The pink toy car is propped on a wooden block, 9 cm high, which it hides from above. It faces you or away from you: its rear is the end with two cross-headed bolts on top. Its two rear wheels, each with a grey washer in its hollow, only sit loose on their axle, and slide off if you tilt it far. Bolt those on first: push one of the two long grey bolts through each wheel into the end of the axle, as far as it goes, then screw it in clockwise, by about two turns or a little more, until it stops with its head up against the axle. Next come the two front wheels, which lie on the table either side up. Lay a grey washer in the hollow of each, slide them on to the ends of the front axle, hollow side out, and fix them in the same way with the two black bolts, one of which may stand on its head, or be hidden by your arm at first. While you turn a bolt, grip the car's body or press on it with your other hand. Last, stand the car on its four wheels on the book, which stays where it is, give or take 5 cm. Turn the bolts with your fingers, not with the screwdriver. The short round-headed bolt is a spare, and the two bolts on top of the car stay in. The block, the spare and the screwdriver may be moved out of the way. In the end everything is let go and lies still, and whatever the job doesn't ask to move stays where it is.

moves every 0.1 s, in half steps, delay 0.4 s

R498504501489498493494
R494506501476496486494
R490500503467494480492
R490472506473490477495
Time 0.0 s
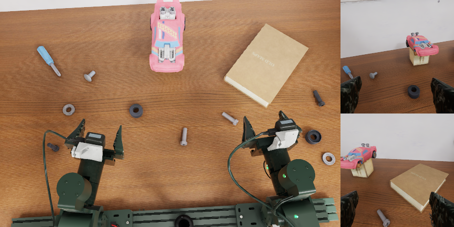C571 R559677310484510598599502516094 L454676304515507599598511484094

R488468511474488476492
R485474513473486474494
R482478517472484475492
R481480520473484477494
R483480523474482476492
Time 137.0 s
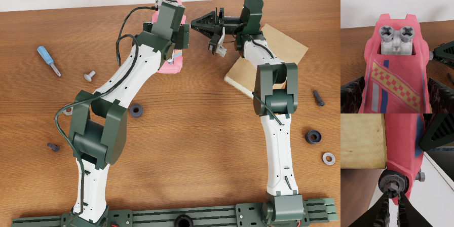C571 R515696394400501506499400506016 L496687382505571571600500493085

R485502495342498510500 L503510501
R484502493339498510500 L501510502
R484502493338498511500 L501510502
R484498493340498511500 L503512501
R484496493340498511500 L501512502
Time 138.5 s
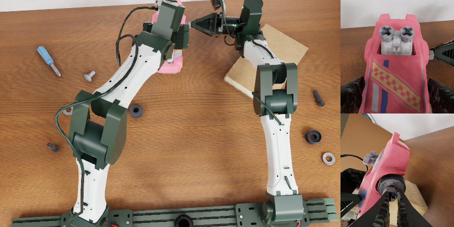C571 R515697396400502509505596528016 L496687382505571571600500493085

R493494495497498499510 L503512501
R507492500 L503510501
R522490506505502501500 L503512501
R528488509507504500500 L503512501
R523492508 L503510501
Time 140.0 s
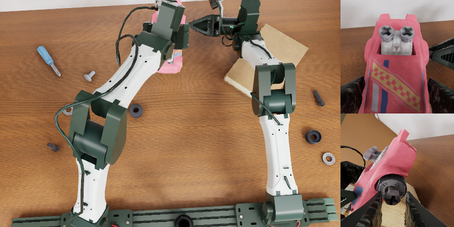C571 R513697396400502508507568573033 L496687382505570571600500493085

R519496505666498487500 L503512501
R519496505668500486500 L503512501
R521500504666500487500 L503512501
R521502504666500487500 L503512501
R520502502663500487500 L503512501
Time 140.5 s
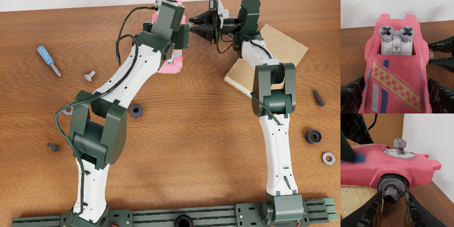C571 R513696395400502508507487599033 L496687382505570571600500493085

R520504502663500487500 L503512501
R514506501619500489500 L503512501
R509506499573500495500 L503512501
R505504497537498497500 L503512501
R500504496518498499500 L503512501
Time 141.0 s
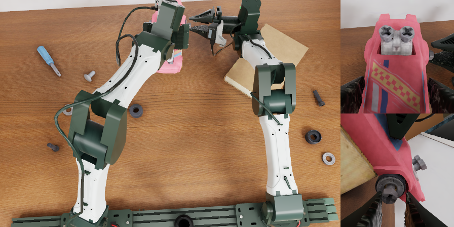C571 R513695395400501507502410543033 L496687382505570571600500493085

R497506495511498498500 L503512501
R501504497506498499500 L503512501
R502506496 L503512501
R502502496 L503512501
R503500498 L503512501
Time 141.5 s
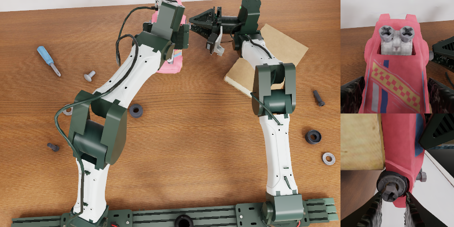C571 R513696395400501507499400504033 L496687382505570571600500493085

R503500498 L503510501
L503512501
L503512501
L503512501
L503512501
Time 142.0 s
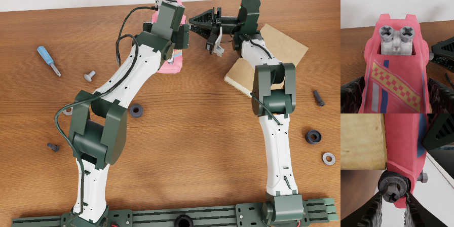C571 R513696395400502507499400504033 L496687382505570571600500493085

L503512501
L503512501
L503510501
L503512501
R503498501460502502500 L503510501
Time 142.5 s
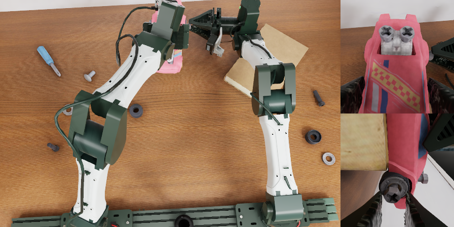C571 R513697394400502506499400502033 L496687382505570571600500493085

R501498502420502505500 L503512501
R500498500387502508500 L503512501
R500498500371504508500 L503512501
R497500499401502504500 L503512501
R494502497435500503500 L503512501
R496494498471500503500 L503512501
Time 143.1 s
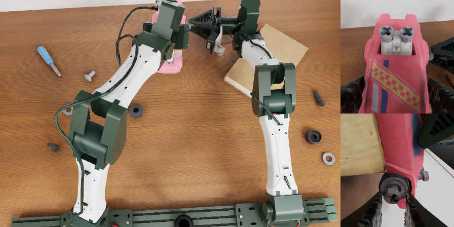C571 R513696394400501506500404528033 L496687382505570571600500493085

R496492498485500502500 L503512501
R492498498489500502481 L503510501
R489498497491500501481 L503510501
R489500497493500500489 L503512501
R490500499 L503512501
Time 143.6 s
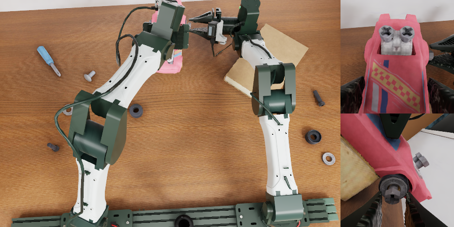C571 R513696395400501506503422563033 L496687382505570571600500493085

R490500499453502502500 L503512501
R490498499412502504500 L503510501
R490500499377502506506 L501512502
R490498499359502508500 L501510502
R490498499350502508500 L503512501
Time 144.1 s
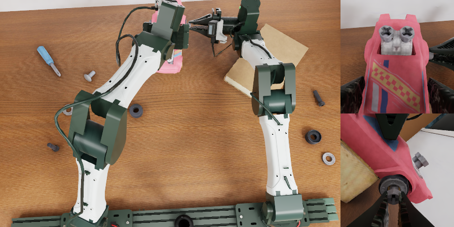C571 R513696394400501506503426567018 L496687382505570571600500493085

R490500499347502507500 L503512501
R490500499345502508500 L501512502
R490500499345502508500 L501510502
R490500499344502507500 L501512502
R490500499344502507500 L503512501
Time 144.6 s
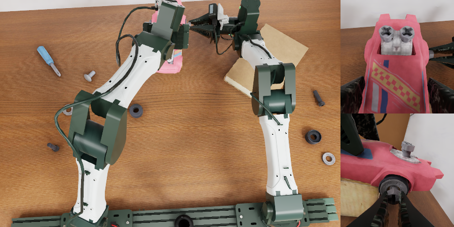C571 R513696395400502506506488599018 L496687382505570571600500493085

R490498499347502507500 L503510501
R492500498347504507500 L503512501
R492498498345504508500 L503510501
R492500498345504508500 L503510501
R492500498344504509500 L501510502
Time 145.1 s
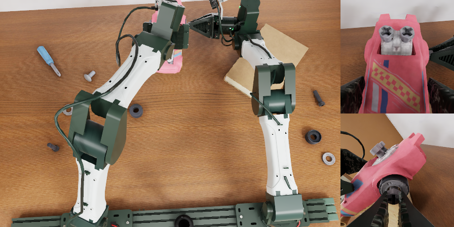C571 R513697395400502506506573568018 L496687382505570571600500493085

R492502498345504508500 L503512501
R493502500387502505500 L503510501
R493502500430502503500 L503512501
R491500501466502501516 L503510501
R492500498484500500516 L503512501
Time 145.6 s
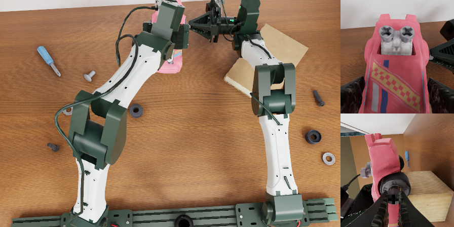C571 R512697395400502505501598483018 L495687382505570571600500493085

R499500503493502500510 L503512501
R507498505 L503512501
R514496508500506500500 L503512501
R519494510503506501500 L503512501
R517494509 L503512501
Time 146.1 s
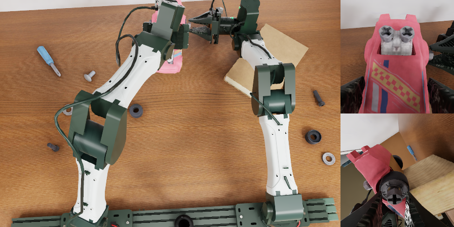C571 R512698395400503505500585447033 L496687382505570571600500493085

R513498506545504497500 L503512501
R513498506589504495500 L503512501
R513500506628502491500 L503512501
R513502506646502489500 L503512501
R513500506658502490500 L503512501
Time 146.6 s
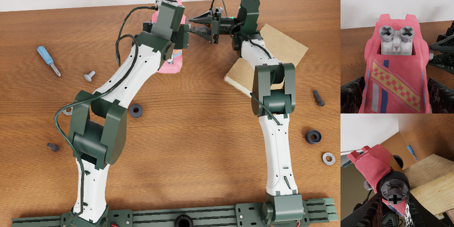C571 R512697395400503505499585447033 L496687382505570571600500493085

R511496507664502488500 L503512501
R513500506664502488500 L503512501
R513500506664502488500 L503512501
R513498506667502489500 L503510501
R511498507667502489500 L503512501
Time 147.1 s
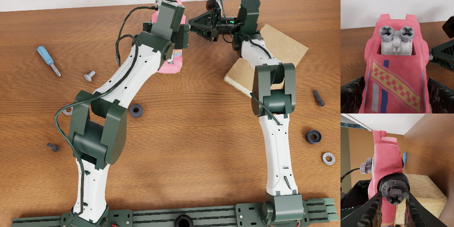C571 R513697395400502506504596527033 L496687382505570571600500493085

R513500506664502488500 L503510501
R513502506664502488500 L503512501
R513502506664502488500 L503510501
R513500506664502488500 L503512501
R511500507664502488500 L503512501
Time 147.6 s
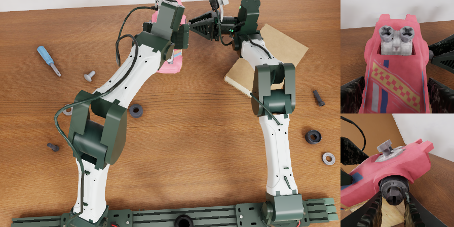C571 R513696395400502506506540592033 L496687382505570571600500493085

R513500506664502488500 L503512501
R507500505618502492500 L503512501
R502500503573502495500 L503512501
R497500502536500498500 L503510501
R492500498518500499500 L502512499
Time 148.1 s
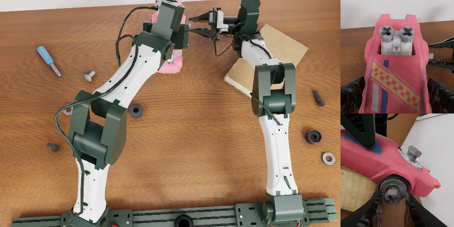C571 R513696395400501506504445583033 L496687382505570571600500493085

R490500499509500499500 L503512501
R493500500506500499500 L503512501
R493500500 L503512501
R494498501 L503512501
R496496500 L503512501
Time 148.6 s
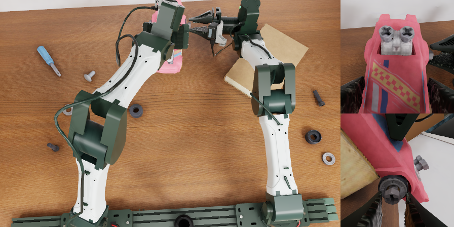C571 R513696394400501505502417556033 L496687382505570571600500493085

R497496502 L503512501
R497496502 L503512501
R497496502 L503512501
R498496501 L503512501
R498496501 L503512501
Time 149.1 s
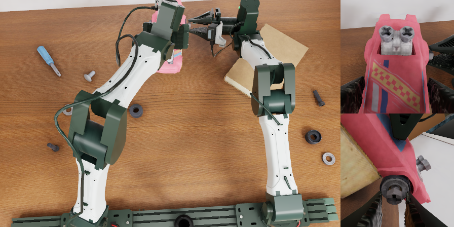C571 R512697394400502505502416555033 L495687382505570571600500493085

R501496502 L503512501
R501496502 L503512501
L503512501
L503512501
L503510501
L503512501
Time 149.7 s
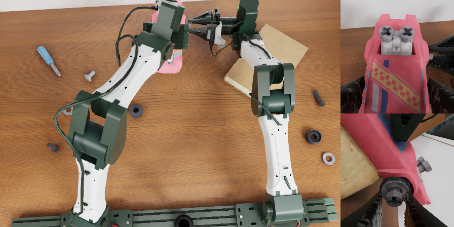C571 R512697394400502505501416554033 L495687382505570571600500493085

R500498500503500501500 L503512501
R500496500504500500500 L503512501
R497498499503500501481 L503512501
R496500500502500499481 L503512501
R496500500500502500489 L503512501
R496500500 L503512501
R496502500455502503500 L503510501
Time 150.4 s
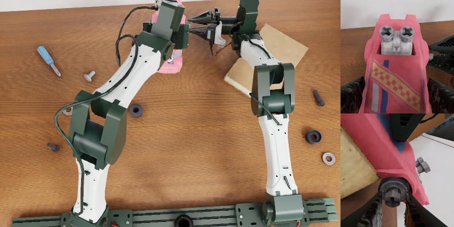C571 R512696394400501505501415553029 L495687382505570571600500493085

R496502500411502505500 L503512501
R496502500372504507506 L503512501
R496502500354504508500 L503512501
R496502500344504509500 L503512501
R497502499338504508500 L503512501
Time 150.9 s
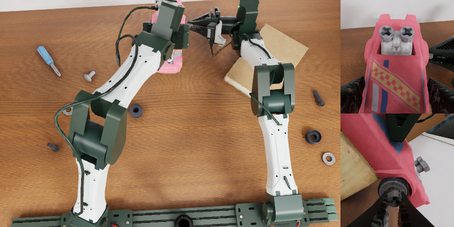C571 R512696394400501505502420560018 L495687382505570571600500493085

R497504499337504509500 L503512501
R496502498337504509500 L503512501
R498502497335502510500 L503510501
R498504497334502508500 L502512499
R498504497335502510500 L503512501
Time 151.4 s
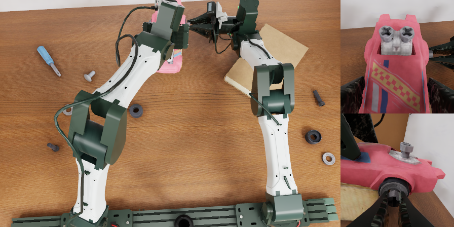C571 R511696395400502506506494600018 L495687382505570571600500493085

R498502497337502509500 L502512499
R498504497335502510500 L502510499
R498502497337502509500 L502512499
R498502497337502509500 L502512499
R498502497339502510500 L502512499
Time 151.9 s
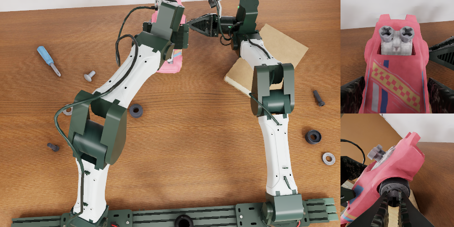C571 R511696396400502507505586551018 L495687382505570571600500493085

R498500497384500507500 L502512499
R498500497429500504500 L502512499
R498500497466500501516 L502512499
R498500497485500502516 L502512499
R506498499494500501510 L502512499
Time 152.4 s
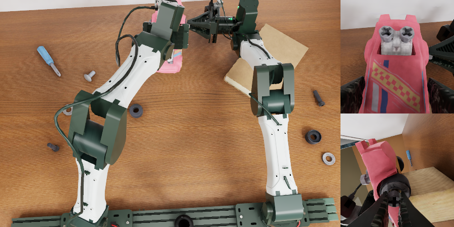C571 R511697396400503506501594466018 L495687382505570571600500493085

R514500501496502500500 L502512499
R521504504 L502512499
R525502507498504501500 L502512499
R519500505 L502512499
R518502503546502496500 L502510499
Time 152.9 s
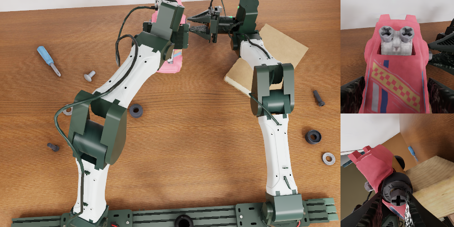C571 R511697395400503506499585447033 L495687382505570571600500492085

R518506503588502493500 L502510499
R515506503628500491500 L502512499
R515504503648500488500 L502512499
R515504503657500488500 L502512499
R515504503663500487500 L502512499
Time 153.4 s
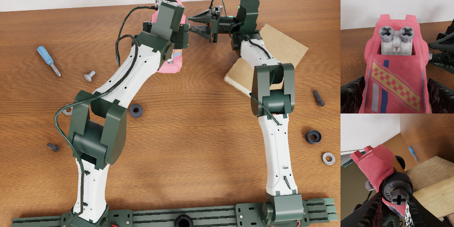C571 R512697396400503507499588453033 L495687382505570571600500492085

R515504503664500488500 L502512499
R515502503666500487500 L502512499
R515502503666500487500 L502512499
R515506503664500488500 L502512499
R515504503664500488500 L502512499
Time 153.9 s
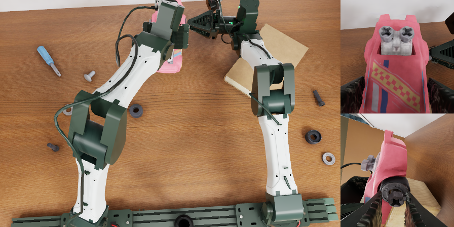C571 R512696396400502507505589545033 L495687382505570571600500492085

R515506503663500487500 L502512499
R515510503663500487500 L502512499
R515506503666500487500 L502512499
R515504503666500487500 L502512499
R515504503666500487500 L502512499
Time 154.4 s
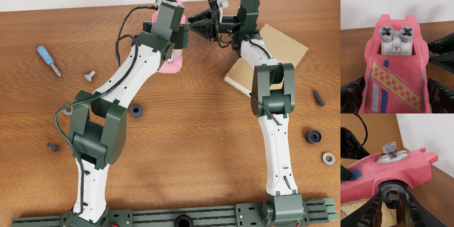C571 R512695396400501507507512599033 L495687382505570571600500492085

R512504500620500491500 L502512499
R506504499575500494500 L502512499
R501504497537498497500 L502512499
R494504494518498499500 L502512499
R492502493511498498500 L502512499
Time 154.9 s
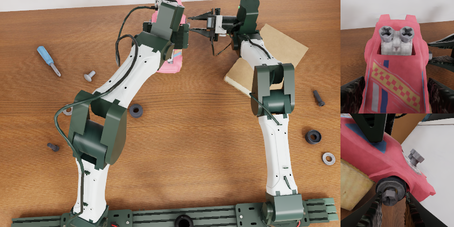C571 R512695395400501507504431573033 L495687382505570571600500492085

R497504495 L503510498
R498504497 L502512499
R498500497 L502512499
R500500496 L502512499
L502512499
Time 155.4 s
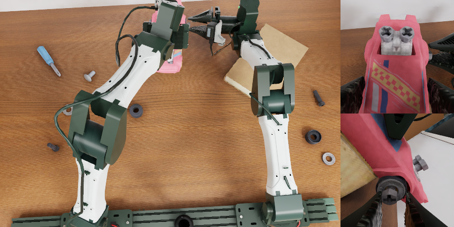C571 R512696395400501507503417555033 L495687382505570571600500492085

L502512499
L502512499
L502512499
R499498498 L502512499
R499494498 L502512499
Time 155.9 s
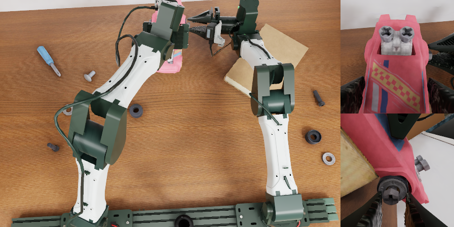C571 R512696395400502507502416554033 L495687382505570571600500492085

R499494498 L502512499
R499494498 L502510499
L502512499
L502512499
L502512499
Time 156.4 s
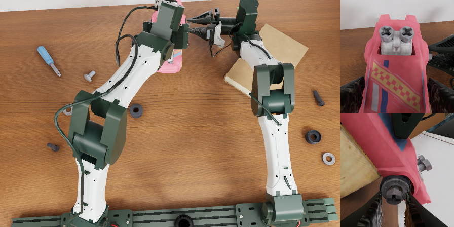C571 R512697395400502506502416554033 L495687382505570571600500492084

L502512499
L502512499
R497502499503498501500 L502512499
R497502499503498501482 L502512499
R497504499500498500482 L502512499
R500506500498500501490 L502512499
R501504502 L502512499
R501506502453502502500 L502512499
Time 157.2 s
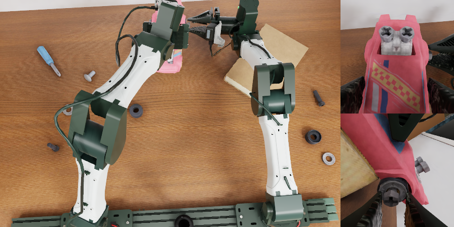C571 R511696394400502506502415553029 L495687382505570571600500492084

R499506503408502505500 L503512498
R499504503372502507507 L502512499
R501502502353502509500 L502512499
R501504502344502509500 L502512499
R500504500339502510500 L502512499
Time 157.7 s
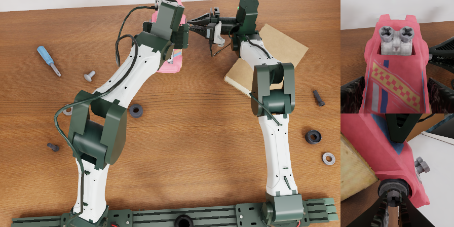C571 R511696394400501506503420560019 L495687382505570571600500492084

R500504500338502508500 L502512499
R500504500338502508500 L502512499
R500502500339502510500 L502512499
R500502500340502511500 L502512499
R500502500339502510500 L502512499
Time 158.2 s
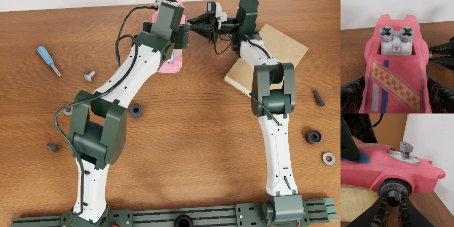C571 R511696395400502507508506600019 L495687382505570571600500492084

R499504498338500511500 L502512499
R501504497339500510500 L502512499
R501504497339500510500 L502512499
R501504497340500511500 L502512499
R501502497340500511500 L502512499
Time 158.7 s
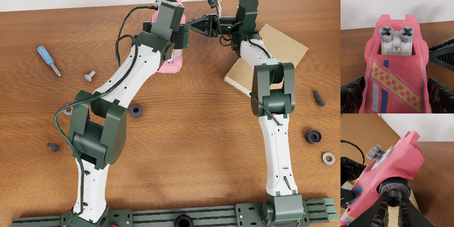C571 R511696395400503508507581558018 L495687382506570571600500492084

R501504497384500507500 L502512499
R501502497429498504500 L502512499
R502500499469498502516 L502512499
R502502499485498502516 L502512499
R508500502496500500510 L502512499
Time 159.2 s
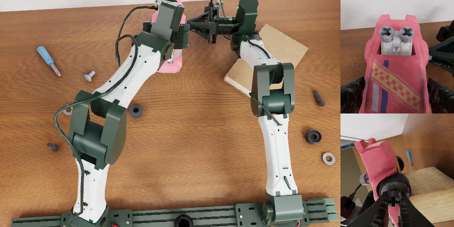C571 R511697395400503507500594466018 L495687382506570571600500492084

R517500506 L502512499
R523500508503502501500 L502512499
R527496510505504501500 L502512499
R522498510504504500500 L502512499
R521502509546502496500 L502512499
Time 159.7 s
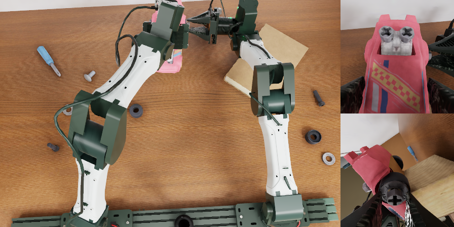C571 R511698395400503506499583445033 L495687382506570571600500492084

R518502508594502494500 L502512499
R516498507634500492500 L502512499
R516502507649500490500 L502512499
R516508507657500488500 L502512499
R516508507663500487500 L502512499
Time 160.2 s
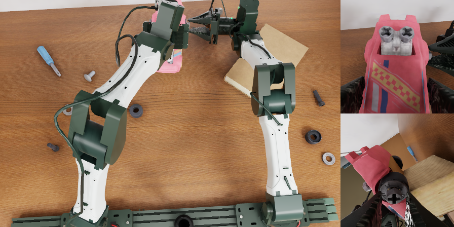C571 R512697395400503507500587451034 L495687382506570571600500492084

R516506507666500487500 L502512499
R516504507669500488500 L502512499
R516502507669500488500 L502512499
R516504507668500486500 L502512499
R516506507668500486500 L502512499
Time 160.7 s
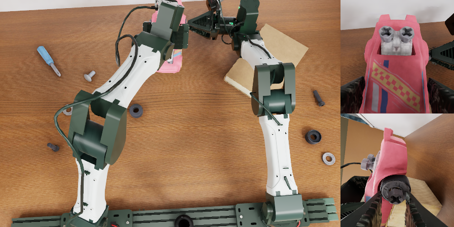C571 R512697395400503507505594535034 L495687382506570571600500492084

R516504507670500487500 L502512499
R516500507670500487500 L502512499
R516500507669500488500 L502512499
R516502507669500488500 L502512499
R516502507666500487500 L502512499
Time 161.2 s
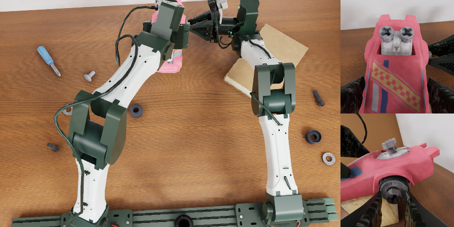C571 R512696395400502507507523597034 L495687383506570571600500492084

R510504506620500491500 L502512499
R506504503575500494500 L502512499
R501504502537498497500 L502512499
R496502500522498499500 L502512499
R493498500516498500500 L502512499
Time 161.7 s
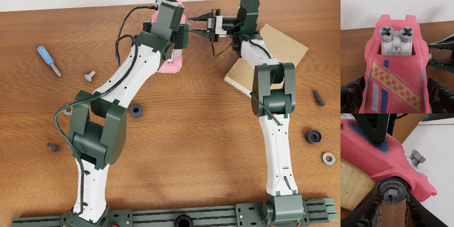C571 R512696395400501507504432573034 L495687383506570571600500492084

R498498501510498501500 L502512499
R498500501507498500500 L502512499
L502512499
R498506501 L502512499
R498506501 L502512499
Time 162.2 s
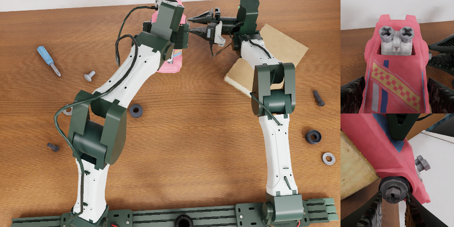C571 R512696394400502507502416555034 L495687383506570571600500492084

R498506501 L502512499
R500508500 L502512499
R500514500 L502512499
R500514500 L502512499
R500514500 L502512499
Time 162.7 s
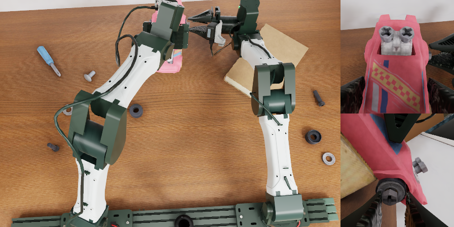C571 R512695395400501506502416554034 L495687383506570571600500492084

R500516500 L502512499
R500514500 L502512499
R500506500 L502512499
L502512499
L502512499
